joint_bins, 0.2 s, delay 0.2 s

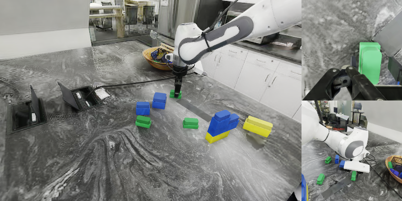R joints -19 28 8 -98 -4 125 -35, 653 -138 27, -1 1 -100, -40 92 1, 56. Camera 375 574 499, 43 -70 -57, -84 -55 4

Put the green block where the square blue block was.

128 128 128 128 128 128 128 161
